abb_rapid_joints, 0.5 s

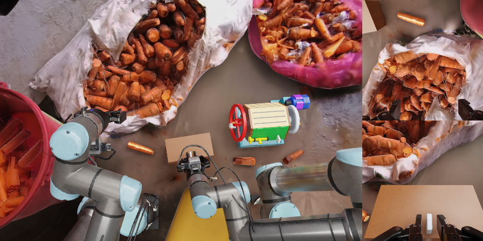R joints 9 -75 -140 -57 50 -88, 252 58 153, 64 9 -77, 14 -99 0, 27. L joints 71 -126 112 -103 -82 -15, 376 351 425, 49 -1 -87, 3 100 0, 88. Camera 136 112 1256, 24 -1 -97, -2 -100 1
T_ROB_R: MoveAbsJ [9.2,-74.5,-139.6,-56.6,50.1,-88.5], vmax, fine, tool0;
T_ROB_R: g_MoveTo 26.8;
T_ROB_L: MoveAbsJ [71.2,-126.4,111.7,-103.3,-81.7,-14.6], vmax, fine, tool0;
T_ROB_L: g_MoveTo 87.6;

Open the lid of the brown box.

T_ROB_R: MoveAbsJ [8.4,-75.6,-140.1,-54.4,50.0,-89.5], vmax, fine, tool0;
T_ROB_R: g_MoveTo 26.3;
